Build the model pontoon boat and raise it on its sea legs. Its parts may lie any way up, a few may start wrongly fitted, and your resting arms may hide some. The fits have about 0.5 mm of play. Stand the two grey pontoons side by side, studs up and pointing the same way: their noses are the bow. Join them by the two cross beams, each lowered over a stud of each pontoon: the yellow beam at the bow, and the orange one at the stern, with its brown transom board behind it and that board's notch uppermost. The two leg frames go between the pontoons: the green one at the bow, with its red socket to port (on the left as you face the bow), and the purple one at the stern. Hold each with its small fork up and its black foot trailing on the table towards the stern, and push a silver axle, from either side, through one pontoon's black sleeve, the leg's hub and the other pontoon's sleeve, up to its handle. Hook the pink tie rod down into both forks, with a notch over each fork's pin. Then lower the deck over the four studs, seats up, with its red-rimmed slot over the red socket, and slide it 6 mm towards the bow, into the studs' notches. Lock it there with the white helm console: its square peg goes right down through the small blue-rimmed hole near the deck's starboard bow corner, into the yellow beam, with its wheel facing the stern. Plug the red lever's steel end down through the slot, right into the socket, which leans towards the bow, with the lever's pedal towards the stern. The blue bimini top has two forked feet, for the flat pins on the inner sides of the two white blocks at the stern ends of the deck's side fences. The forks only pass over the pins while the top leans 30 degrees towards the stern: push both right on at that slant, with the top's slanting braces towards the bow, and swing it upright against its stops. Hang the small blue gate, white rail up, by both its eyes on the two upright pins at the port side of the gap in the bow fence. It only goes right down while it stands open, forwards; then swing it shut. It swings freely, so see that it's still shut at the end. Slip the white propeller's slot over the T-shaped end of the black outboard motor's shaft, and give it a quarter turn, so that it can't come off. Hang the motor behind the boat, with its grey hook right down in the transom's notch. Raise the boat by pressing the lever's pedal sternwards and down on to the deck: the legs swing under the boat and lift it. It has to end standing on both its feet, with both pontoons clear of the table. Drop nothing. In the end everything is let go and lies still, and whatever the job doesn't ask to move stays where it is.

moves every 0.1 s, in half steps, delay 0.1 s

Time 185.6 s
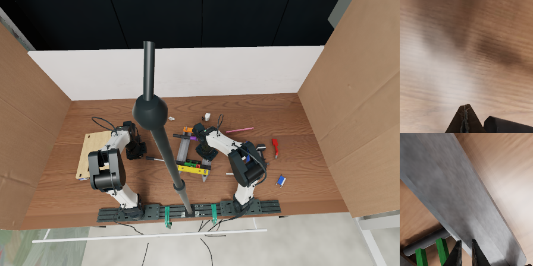C558 R508737355498600500575502434009 L423739356515599497595487528002

R529530479489500487500 L494502500502526494500
R529530479489500487500 L496502498502538494500
R529530479489500487500 L496502500502548492500
R529530479491500488500 L496502500502552492500
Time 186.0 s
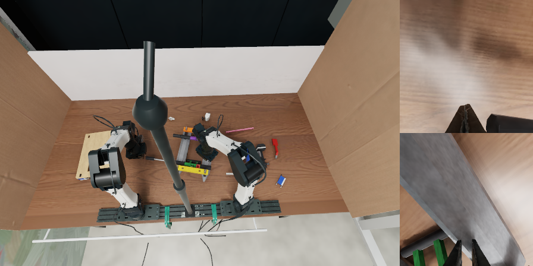C558 R508737355498600500575501434009 L423739356516599494598485514002

R529530479491500488500 L496504500504554492500
R529530479489500487500 L496502498504554492500
R529530479491500488500 L496502498504538492500
R529530479491500488500 L496502500502524494500
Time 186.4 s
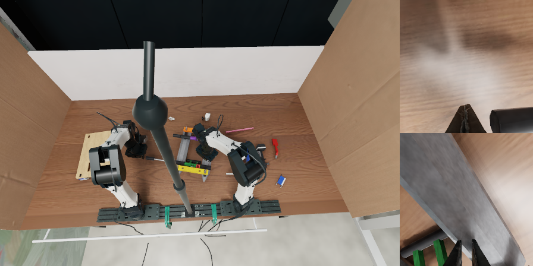C558 R508737355498600500575501434009 L423739356517598491598482489002

R529530479489500487500 L496500500502510496500
R529530479491500488500 L496500498502504496500
R529530479491500488500 L496500498
R529530479491500488500 L496500498
